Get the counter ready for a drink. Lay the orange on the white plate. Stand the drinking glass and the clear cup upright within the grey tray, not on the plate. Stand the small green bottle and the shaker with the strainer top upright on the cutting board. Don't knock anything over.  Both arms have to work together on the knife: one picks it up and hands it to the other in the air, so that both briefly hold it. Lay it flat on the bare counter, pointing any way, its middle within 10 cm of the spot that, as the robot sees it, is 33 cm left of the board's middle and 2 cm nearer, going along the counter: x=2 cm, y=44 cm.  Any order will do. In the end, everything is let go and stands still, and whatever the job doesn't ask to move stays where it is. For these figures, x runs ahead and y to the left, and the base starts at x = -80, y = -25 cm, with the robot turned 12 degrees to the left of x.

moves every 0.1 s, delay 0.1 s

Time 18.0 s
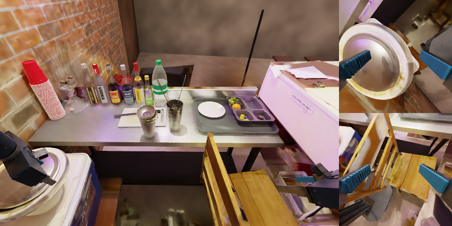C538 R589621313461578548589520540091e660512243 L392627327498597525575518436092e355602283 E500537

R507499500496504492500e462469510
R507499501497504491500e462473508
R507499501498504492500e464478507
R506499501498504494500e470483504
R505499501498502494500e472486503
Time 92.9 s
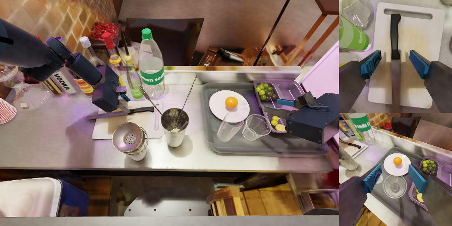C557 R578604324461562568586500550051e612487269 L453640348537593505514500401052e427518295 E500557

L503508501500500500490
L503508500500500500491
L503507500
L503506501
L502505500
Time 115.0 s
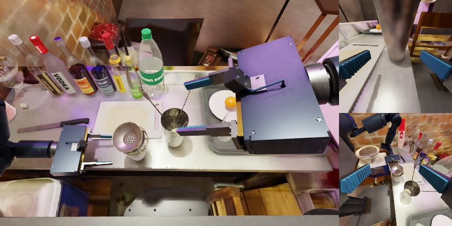C557 R504559291413548515516500599091e607475243 L447638300596525510511499401092e396555310 E500557

L512506500
L511506500
L511505500
L512505500
L513505500
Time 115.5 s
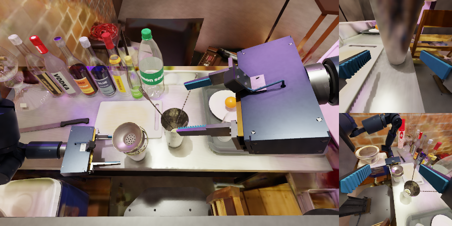C557 R504559291413548515516500599091e607475243 L454640301596525510511500401092e399556310 E500557

L512505500
L511503501
L511502501
L510502500
L508501500
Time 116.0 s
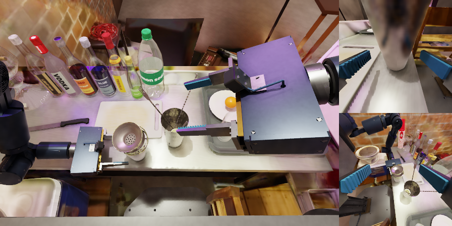C557 R504559291413548515516500599091e607475243 L460642301596525510511500401092e404557309 E500557

L505501501
L505501501
L506501500
L506501500
L505501501
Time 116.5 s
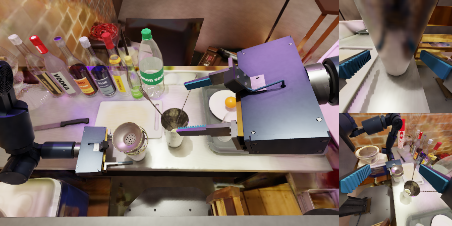C557 R504559291413548515516500599091e607475243 L463642301596525510511500401092e406557309 E500557

L505501501
L505501500
L504501500
L504500500
L502500500
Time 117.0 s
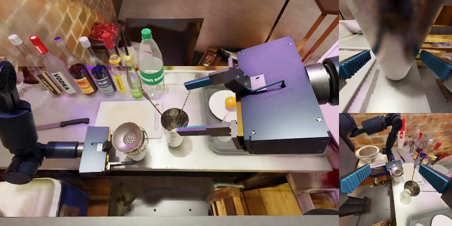C557 R504559291413548515516500599091e607475243 L466642301596525510511500401092e407557309 E500557

L502501500
L503501500
L503501500
L502501501
L502500500
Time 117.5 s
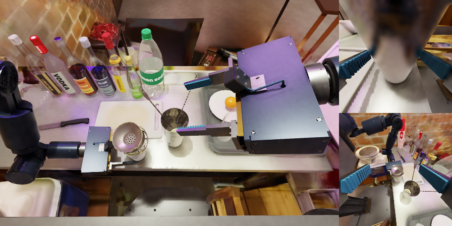C557 R504559291413548515516500599091e607475243 L467642302596525510511500401092e408557309 E500557

L502500500
L502501501
L503501500
L502501500
L502500500
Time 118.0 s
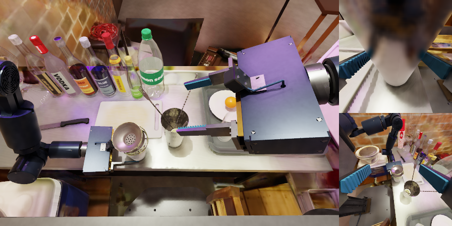C557 R504559291413548515516500599091e607475243 L468643302596525510511500401092e409557309 E500557

L502500500
L502501500
L502501500
hold
hold
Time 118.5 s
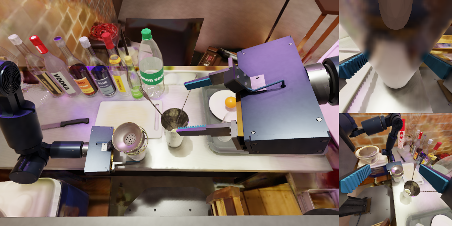C557 R504559291413548515516500599091e607475243 L469643302596525510511500401092e410557309 E500557

hold
hold
L501500500501500500460
L501501500501500500460
L497490500500500500460
L493478500500500500460
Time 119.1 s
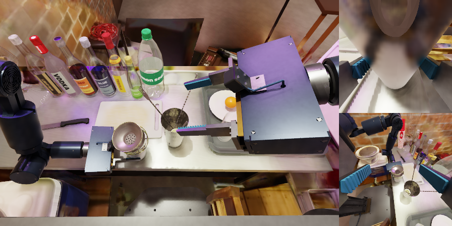C557 R504559291413548515516500599091e607475243 L469642301596525510511499401069e410556309 E500557

L491478501501500500460
L490483501501500500460
L495491501
L499498501
hold
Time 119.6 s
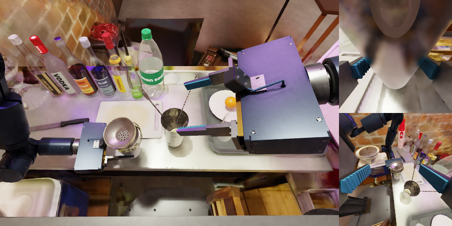C557 R504559291413548515516500599091e607475243 L466635301596526510511499401068e407549309 E500557

hold
L493501511501498500490e495500501
L475503538501493500490e481501502
L453504563500488500490e467502502
L439503570500486500490e460504500
L440501559501488500490e463504499
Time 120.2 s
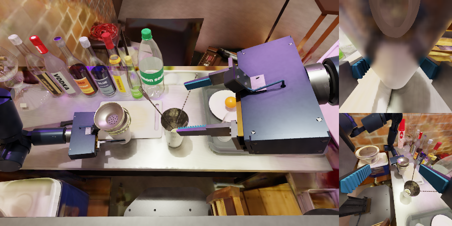C557 R504559291413548515516500599091e607475243 L451636320594526522523499403068e399550309 E500557

L458499536501492500490e475503498
L484500513500497500490e491501499
L498500502
hold
hold
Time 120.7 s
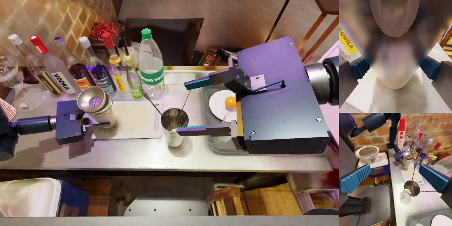C557 R504559291413548515516500599091e607475243 L436636333591526532533500406068e389551309 E500557

hold
L500506501
L500512501
L500513500
L500511500
L500506500501500500525
L500501500501500500525
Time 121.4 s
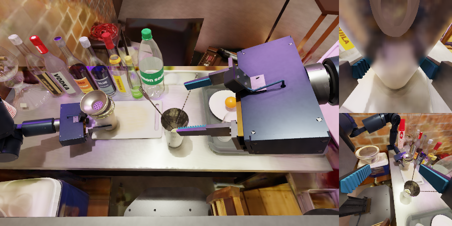C557 R504559291413548515516500599091e607475243 L437640333591526531532500405072e389555309 E500557

L500500500500500500516
hold
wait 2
L494499498
L489498497
L488498496
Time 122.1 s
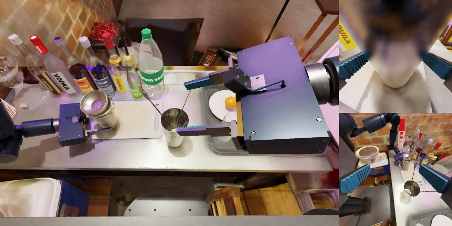C557 R504559291413548515516500599091e607475243 L435640333592525532533499406093e388555309 E500557

L487498496
L478485493
L470471490
L472462495500499501500
L476457499499498502500
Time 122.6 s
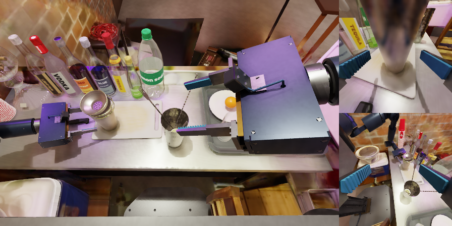C557 R504559291413548515516500599091e607475243 L424631329591526532533500406093e383548307 E500557

L483455509499496505500
L491453517498494507500
L495453520498494507500
L496453520498494507500
L501454520497492509487
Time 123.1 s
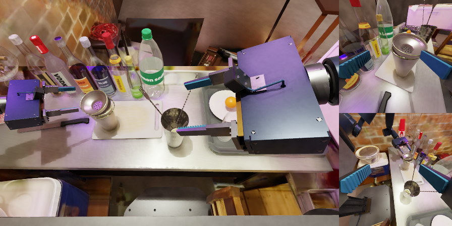C557 R504559291413548515516500599091e607475243 L417606336585535539542499409093e390521301 E500557

L507454521496491510487
L514460518495489510478
L518466515495488511481
L519468514495489511477
L519470514495490510481
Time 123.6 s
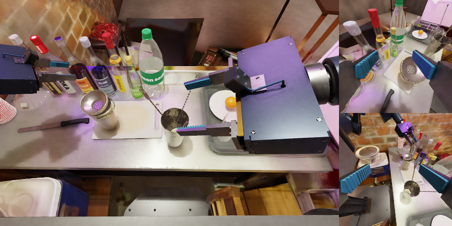C557 R504559291413548515516500599091e607475243 L423585345568555549560498420056e418500286 E500557

L514479510497493508487
L509486506499495505491
L505493503499498502500
L501498501e498495495
Le496495496
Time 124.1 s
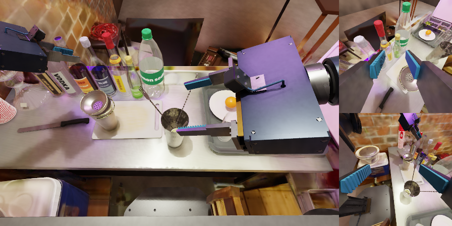C557 R504559291413548515516500599091e607475243 L428576349557563553568500427038e436497274 E500557

hold
hold
hold
L501501502500499501500e502500498
L505503506500498502500e506501495
L510504513501496502500e509501493
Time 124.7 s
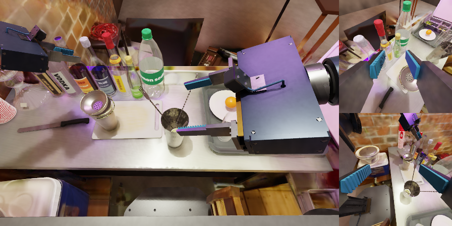C557 R504559291413548515516500599091e607475243 L429577349556564553569500427038e436496273 E500557

L514505518501494503500e512502490
L518506521501493503500e515503488
L522506523502491502500e516504486
L525507522501489502500e518504483
L527509519501488501500e518505481
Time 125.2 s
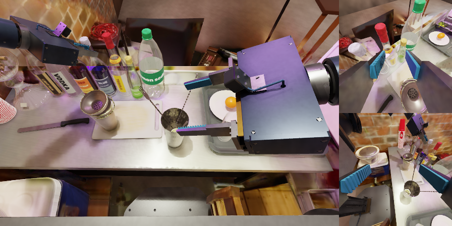C557 R504559291413548515516500599091e607475243 L438580360545566561578504438037e443497267 E500557

L527510514501487500500e517505481
L525512509500486499500e516506481
L522514503499487499500e515506483
L519516498498487498500e513506484
L515516496498488498500e511506486
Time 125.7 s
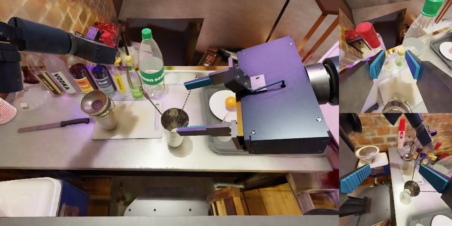C557 R504559291413548515516500599091e607475243 L452587365529566570592502460037e452500257 E500557

L511515494499490499500e508505488
L507512494499492499500e506503491
L503507496499495499500e503502495
L501502498e501501498
hold
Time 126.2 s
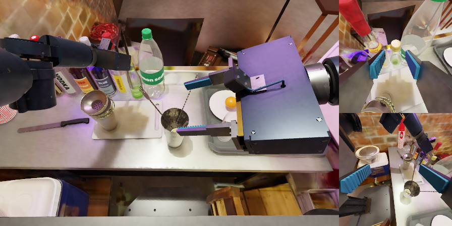C557 R504559291413548515516500599091e607475243 L456593363520567572597500474037e456502253 E500557

hold
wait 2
L501504505500504500500
L502509509500507501500
L501507505499504500500e486494515
L501506504499503500500e481489515
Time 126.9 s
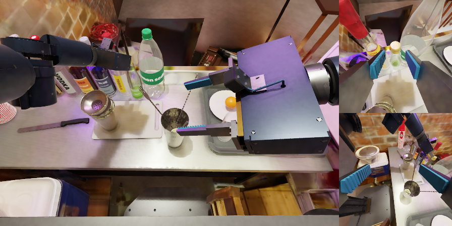C557 R504559291413548515516500599091e607475243 L456594365523567571595500469037e455503256 E500557

L502507506500504499500
L502508507500505499500
L500505505e484494513
L501505503e483492511
L502506504
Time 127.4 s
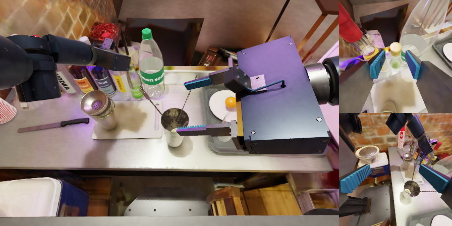C557 R504559291413548515516500599091e607475243 L457596368528566569593500462037e448500263 E500557

L502506505
L502505505
L501503503e488496507
L501503502e486495508
L502504503
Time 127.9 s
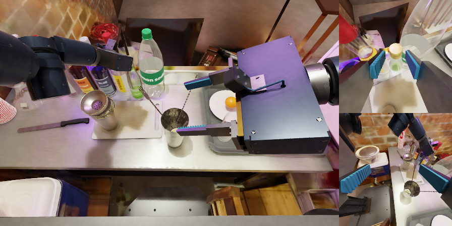C557 R504559291413548515516500599091e607475243 L458598371528566569593500462037e444500267 E500557

L501504503
L501504503
L501503503
L501503502e492498506
L501503502e491498506
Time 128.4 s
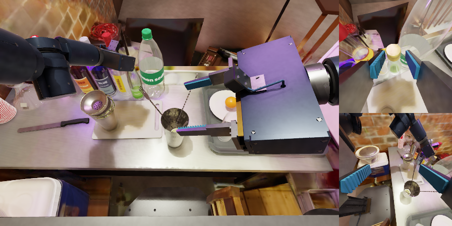C557 R504559291413548515516500599091e607475243 L459600372528566569593500462037e443501269 E500557

L500502501
L500502501
L501502502
L501502502
L500502501
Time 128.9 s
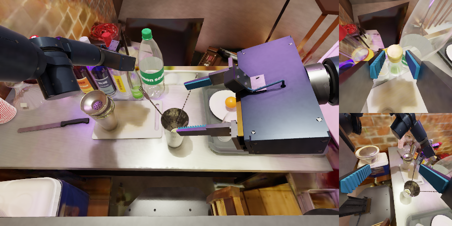C557 R504559291413548515516500599091e607475243 L459601373528566569593500462037e441501271 E500557

L500502501e493499504
L501502502e492499505
L501502502
L501502501
L501502501
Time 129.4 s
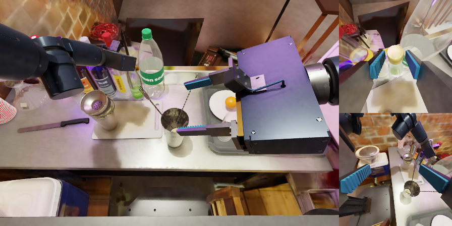C557 R504559291413548515516500599091e607475243 L459602374528566569593500463037e439501273 E500557

L500502502
L500502502
hold
hold
hold
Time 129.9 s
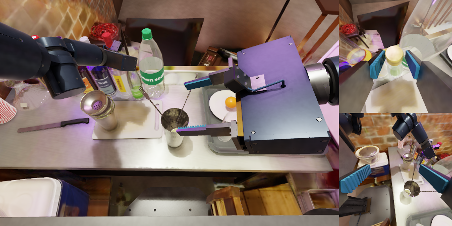C557 R504559291413548515516500599091e607475243 L460603375528566569593499462037e439501273 E500557

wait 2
L500501499500501501463
L500501498500501501463
L500493498500500500477
L500485498500500500477
L500479499500500500477
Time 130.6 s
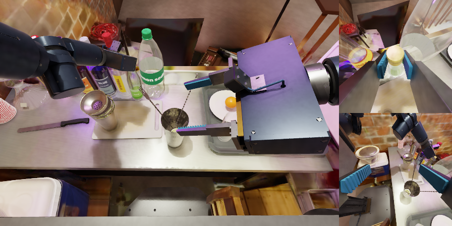C557 R504559291413548515516500599091e607475243 L459602374527567569593500463025e438500273 E500557

L500474500
L499479501
L499486501
L500494500
hold
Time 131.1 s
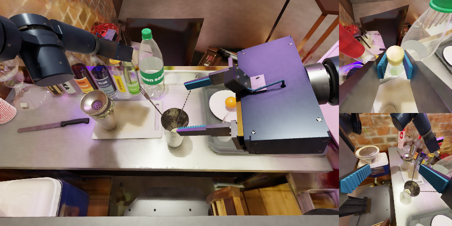C557 R504559291413548515516500599091e607475243 L459593374527568569593501463025e430493270 E500557

hold
hold
L499501495500502500490
L497502489500504500490
L497502487500504500490
L497501487500504500490
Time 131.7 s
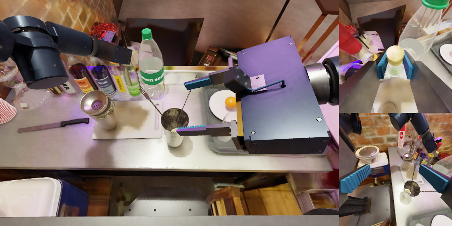C557 R504559291413548515516500599091e607475243 L459593370530568567591500459024e428492269 E500557

L498501491
L498502491501502500490
L497502488501504500490
L497502487500504500490
L497502487500504499490
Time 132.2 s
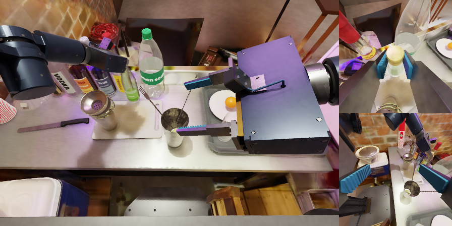C557 R504559291413548515516500599091e607475243 L457594364535567565588500453024e428490267 E500557

L497502487500504499490
L497501487500503500490
L497501490500503500490
L498505492
L498510492500502500490
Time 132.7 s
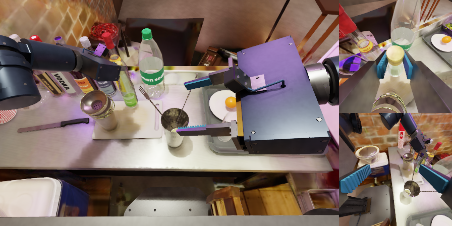C557 R504559291413548515516500599091e607475243 L456595357539567563585499448024e425489266 E500557

L498511493500503500490
L499512496
L500514499
L500510500
L500504500500500500532
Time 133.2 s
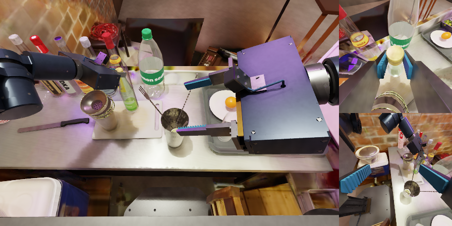C557 R504559291413548515516500599091e607475243 L456600355541566562584499445024e428491268 E500557

L500501500500500500532
L500500500500500500520
hold
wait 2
L496489495
L493477489
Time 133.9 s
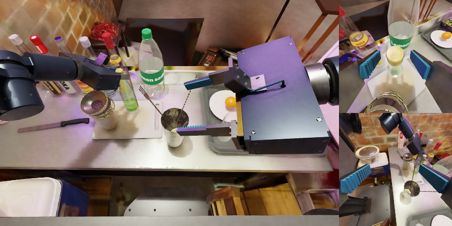C557 R504559291413548515517500599091e607475243 L455599355541566562584499445055e427490267 E500557

L492465487500500500524
L490457486500500500524
L492465489501500500520
L495475492501500500513
L498488496
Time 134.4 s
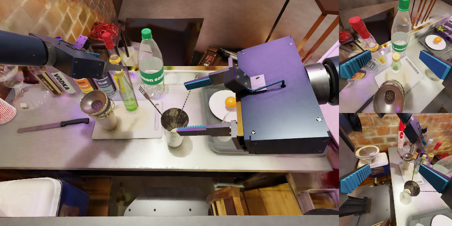C557 R504559291413548515516500599091e607475243 L451582349541566563584500445091e411480255 E500557

L500498500
Le495500501
Le494500501
hold
hold
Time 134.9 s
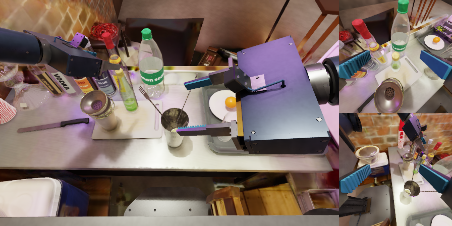C557 R504559291413548515516500599091e607475243 L450580348541566563584500445092e407479253 E500557

hold
hold
hold
hold
hold
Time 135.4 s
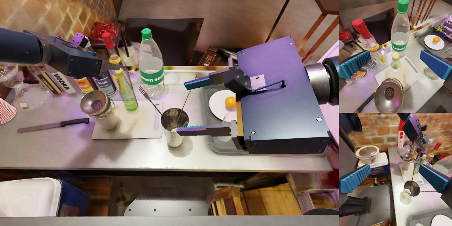C557 R504559291413548515516500599091e607475243 L450580348541566563584500445092e407479253 E500557

hold
hold
hold
hold
hold
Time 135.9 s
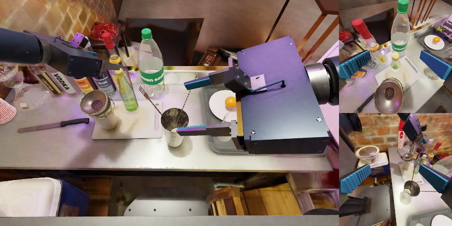C557 R504559291413548515516500599091e607475243 L450580348541566563584500445092e407479253 E500557

hold
hold
hold
hold
hold
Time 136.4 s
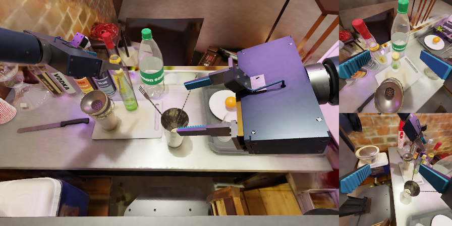C557 R504559291413548515516500599091e607475243 L450580348541566563584500445092e407479253 E500557

done
